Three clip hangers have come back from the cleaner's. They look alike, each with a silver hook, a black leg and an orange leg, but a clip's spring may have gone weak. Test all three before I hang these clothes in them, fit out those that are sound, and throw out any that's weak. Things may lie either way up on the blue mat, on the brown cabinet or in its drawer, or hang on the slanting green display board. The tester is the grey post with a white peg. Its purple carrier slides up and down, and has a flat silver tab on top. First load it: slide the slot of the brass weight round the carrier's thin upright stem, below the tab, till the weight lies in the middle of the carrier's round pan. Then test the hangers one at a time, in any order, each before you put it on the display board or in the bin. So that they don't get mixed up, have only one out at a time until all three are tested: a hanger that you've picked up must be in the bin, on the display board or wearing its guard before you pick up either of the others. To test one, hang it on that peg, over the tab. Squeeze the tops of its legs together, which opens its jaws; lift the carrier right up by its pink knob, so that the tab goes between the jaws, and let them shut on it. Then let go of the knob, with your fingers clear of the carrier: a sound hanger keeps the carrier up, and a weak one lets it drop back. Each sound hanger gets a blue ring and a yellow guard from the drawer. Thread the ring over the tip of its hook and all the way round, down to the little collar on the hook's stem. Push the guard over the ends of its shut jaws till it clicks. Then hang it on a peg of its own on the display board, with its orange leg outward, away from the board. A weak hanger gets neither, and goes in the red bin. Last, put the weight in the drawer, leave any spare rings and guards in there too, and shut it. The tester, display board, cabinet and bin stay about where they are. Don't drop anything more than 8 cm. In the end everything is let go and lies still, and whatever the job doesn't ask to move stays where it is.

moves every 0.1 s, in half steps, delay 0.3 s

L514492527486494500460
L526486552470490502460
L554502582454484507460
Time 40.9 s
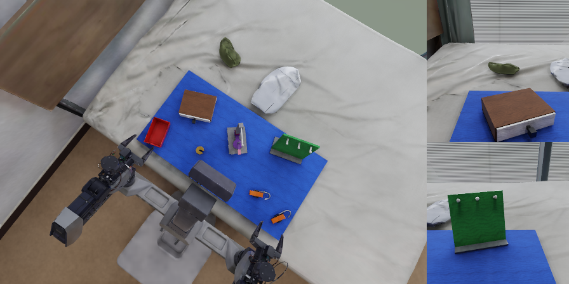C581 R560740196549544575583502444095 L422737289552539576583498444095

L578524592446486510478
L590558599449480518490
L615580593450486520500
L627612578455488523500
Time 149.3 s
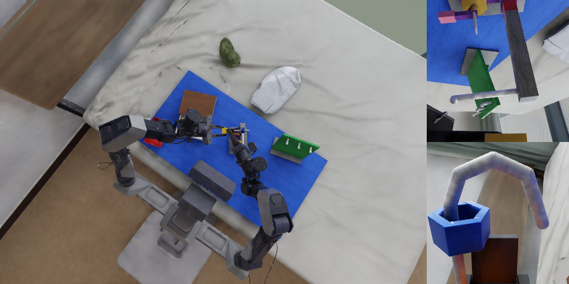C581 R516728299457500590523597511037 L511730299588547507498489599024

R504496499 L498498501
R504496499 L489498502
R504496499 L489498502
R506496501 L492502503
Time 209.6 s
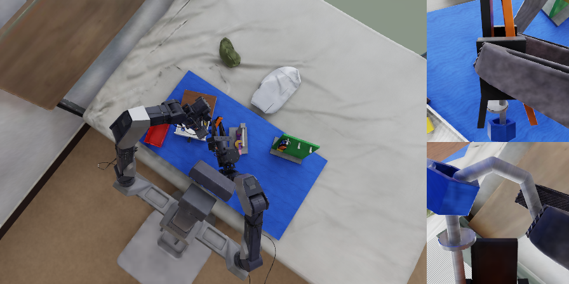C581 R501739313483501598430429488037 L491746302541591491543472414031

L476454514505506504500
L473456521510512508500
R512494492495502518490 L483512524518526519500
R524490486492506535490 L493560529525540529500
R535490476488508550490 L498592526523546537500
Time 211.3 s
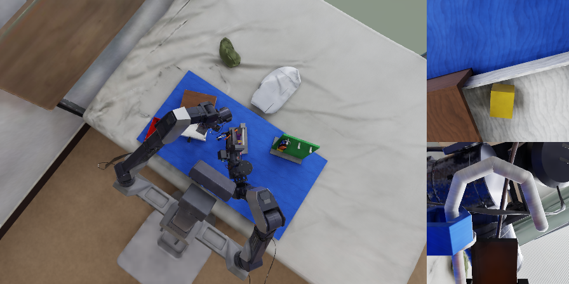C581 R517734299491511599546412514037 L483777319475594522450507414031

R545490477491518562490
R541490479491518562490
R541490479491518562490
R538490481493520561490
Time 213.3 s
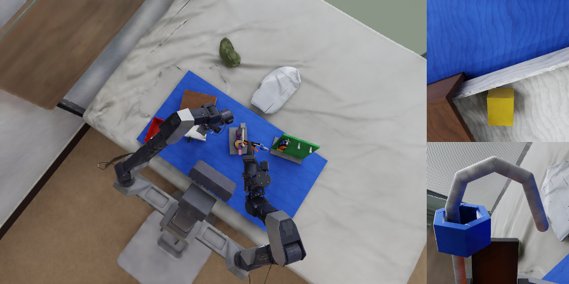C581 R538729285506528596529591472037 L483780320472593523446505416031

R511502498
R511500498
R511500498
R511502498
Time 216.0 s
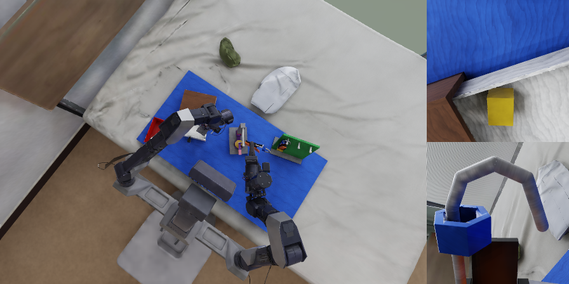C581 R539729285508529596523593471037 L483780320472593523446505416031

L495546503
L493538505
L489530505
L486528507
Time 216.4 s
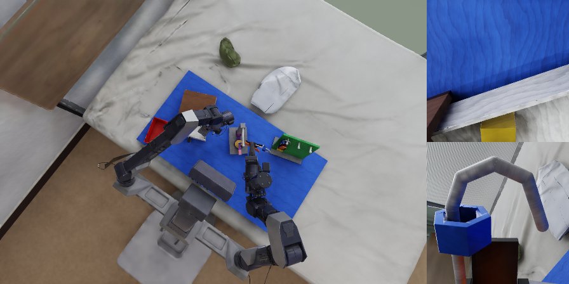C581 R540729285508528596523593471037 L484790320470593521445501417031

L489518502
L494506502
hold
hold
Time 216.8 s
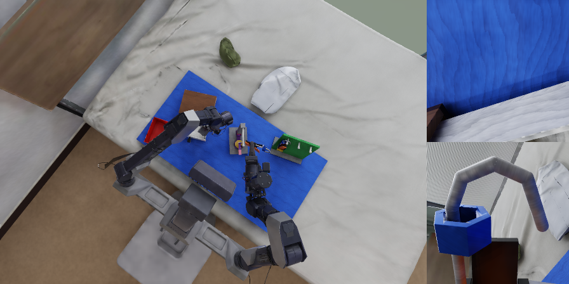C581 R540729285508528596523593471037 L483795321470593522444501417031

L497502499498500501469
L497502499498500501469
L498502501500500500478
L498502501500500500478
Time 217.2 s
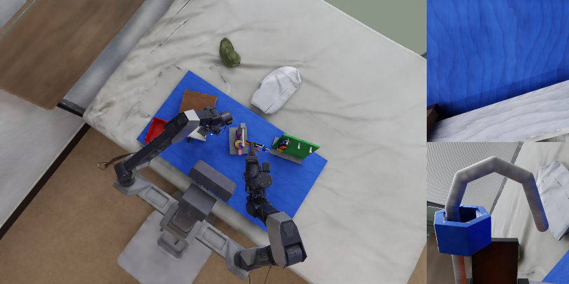C581 R540729285508528596523593471037 L483796321469593522444501417031

L498500501500500500478
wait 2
L500484500
L501468502
L504448499
L510432500
L510434500
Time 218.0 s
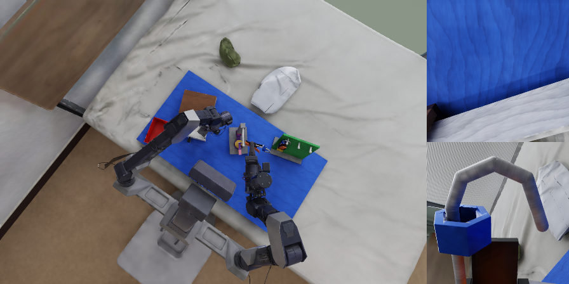C581 R540729284508528596523593471037 L482795321468592521444499417023

L511442498
L506466498
L504486499
L503496501
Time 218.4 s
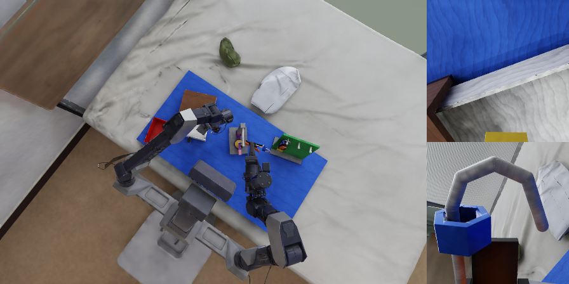C581 R540729284508528596523593471037 L482784321468592520444499417023

hold
hold
hold
hold
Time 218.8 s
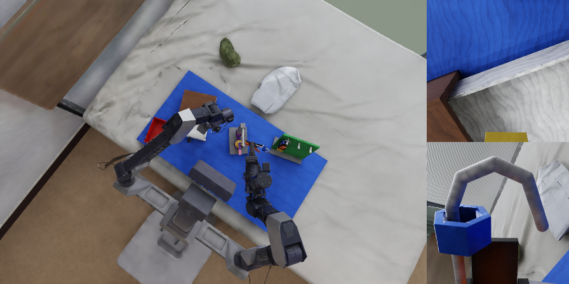C581 R540729284508528596523593471037 L483781321469593521444500417023

hold
L514484488494492485490
L527470479487484470490
L538446474482478456490
L545430474481474448490
L546424471478474443490
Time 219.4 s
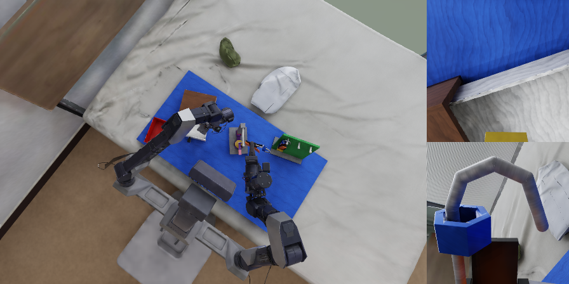C581 R540729284508528596523593471037 L485781319473595517448500415023

L546422471476478444490
L543422471474482445490
L544424472473484443490
L544426469473488443490
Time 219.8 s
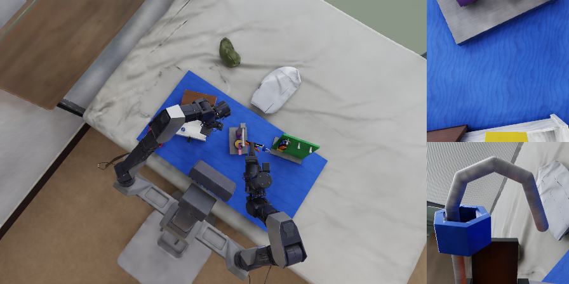C581 R540729284508528596523593471037 L495770311508600498463501407023

L544424469473490443490
L545424467470496443490
L545424467470500443490
L544426465471506444490
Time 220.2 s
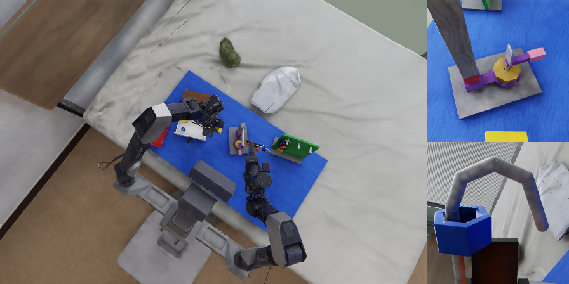C581 R540729284508528596523593471037 L506756304547586481471494404023

L546426461471510444490
L546436464476514451490
L546446464479516456490
L546468471487510475490
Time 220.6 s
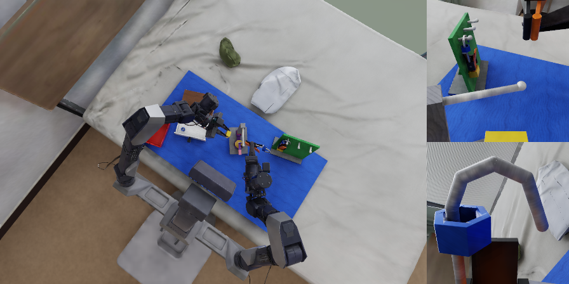C581 R540729284508528596523593471037 L516740296575554463465485408023

L546494471494504492490
L529502482
L512500492
hold
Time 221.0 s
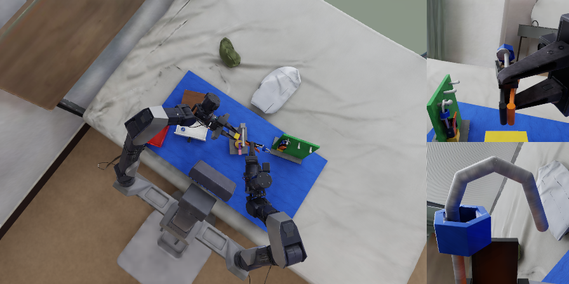C581 R540729284508528596523593471037 L525730291583530452455485412023

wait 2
L513502494
L525502487
L526502485
L521504485
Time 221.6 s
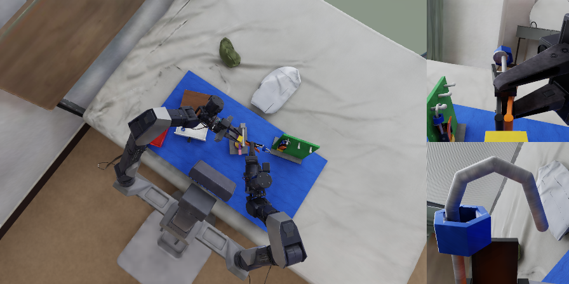C581 R540729284508528596523593471037 L527730289583529452454484412023

L515506487
L512508489
L512506489495500493490
L510504490493498486490
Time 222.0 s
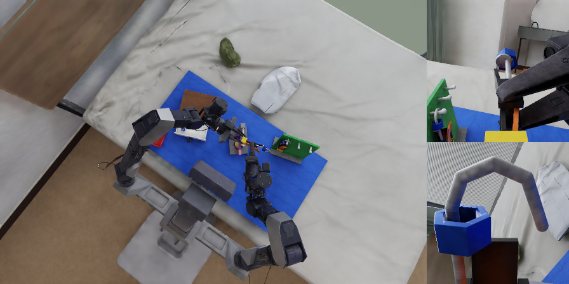C581 R540729284508528596523593471037 L531730288583529452455485412023

R496500501 L510502493490496478490
R496502501 L507502495486496473490
R494504499 L507500493489496476490
R496506501 L506500491490498482490
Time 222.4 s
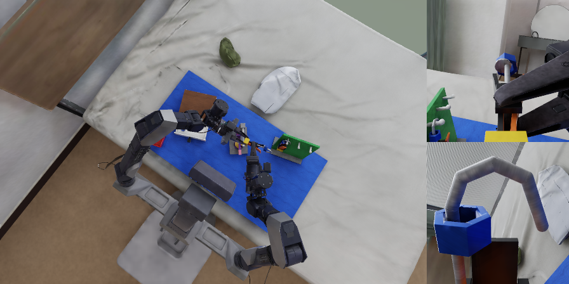C581 R541728285509528596523593471037 L534730286585521452455485412023

L510498490494500492490
L515498494
L510500493
R494500499 L503498493
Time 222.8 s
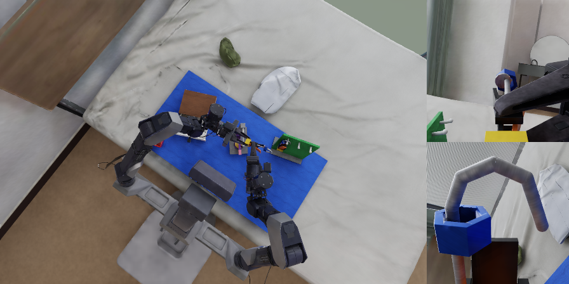C581 R541728284509528596523593471037 L536729285588504453455484412023

R493500500 L493502497
R493500500 L484502501501500497490
R493500500 L488500504
L493502500
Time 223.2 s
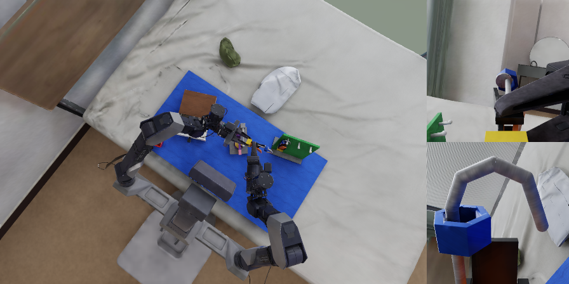C581 R542728284510528596524593471037 L537729285588504453454484413023

L496500498
L496500498
L496500498
hold
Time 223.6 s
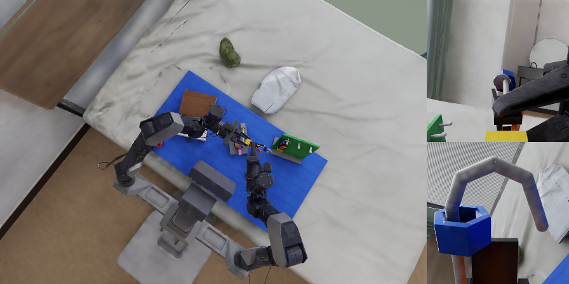C581 R541728284508528596524593471037 L536729285588503453454485412023

hold
hold
hold
L500500500500500500514
L500500500500500500514
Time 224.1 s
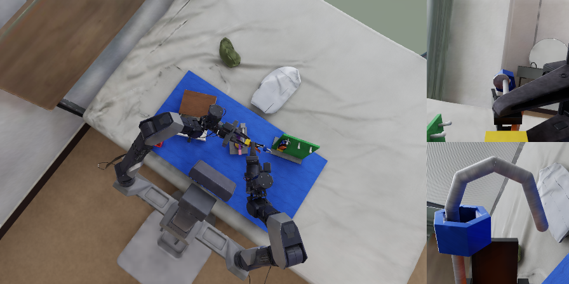C581 R540728284508528596524593471037 L535729285588503453454485412023

L500502500500500500512
hold
hold
hold
hold
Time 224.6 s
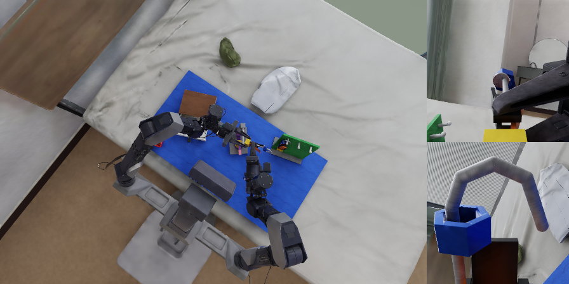C581 R540728284508528596524593471037 L535729285588503453454485413036

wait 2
L486498507
L471498515
L459496526
L454494532
R527518493493498486490 L454494529
R553534485487496470490 L458494527
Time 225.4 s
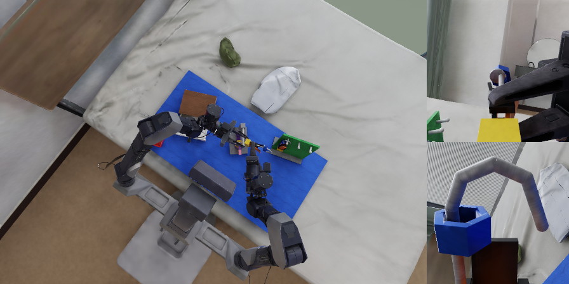C581 R540728284508528596524593471037 L532730286588503452453484413036

R592556475479494456490 L475494517
R617568468475492447490 L490494510
R633574464474494445490 L498496504
R635578463473492446490
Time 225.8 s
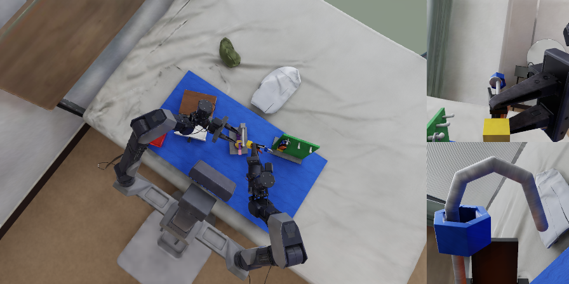C581 R543732284508532595533589468037 L525729290588503452453484413036

R636580462469492448490
R636584462469492451490
R635582463469490456490
R635582463469490458490
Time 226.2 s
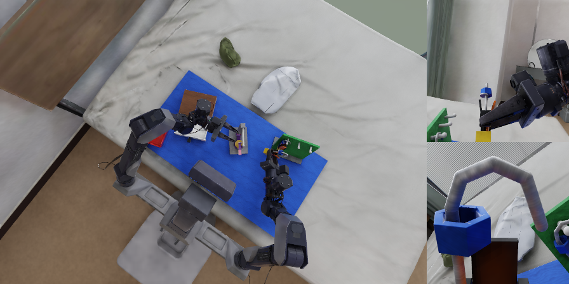C581 R567746277514544589571558460037 L523729291588503453454484413036

R631580461469490463490
R626578461470488467490
R605564469477492474490
R584552474482496481490
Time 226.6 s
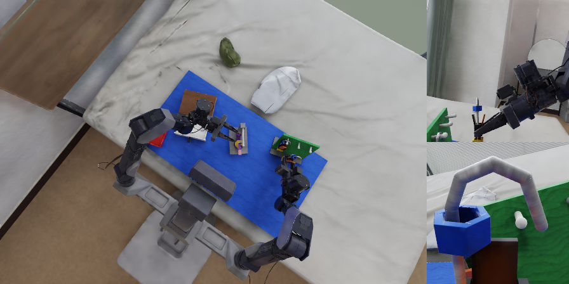C581 R590761270521556580589523460037 L523729291588503453454484413036

R545530484490498490490
R523512491
R509502496
R509498499
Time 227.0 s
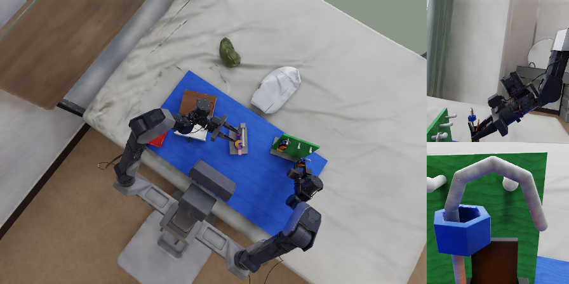C581 R606771266526563574594503465037 L523729291588503453454484413036

R509496499
R508496497
R508498497
R508498497
R508498497
R508498497
R508498497
R508498497
R508498497
R506498498
R503498501
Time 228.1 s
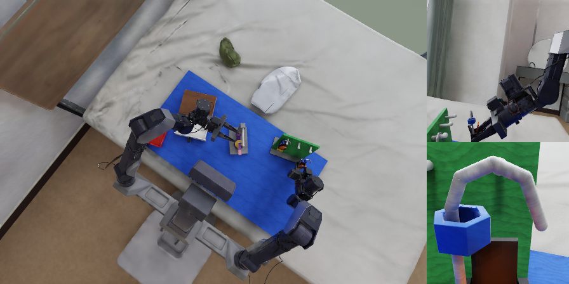C581 R608774265526564572594502465037 L523729291588503453454484413036

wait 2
R507506524
R513512547
R513514554
R501524548
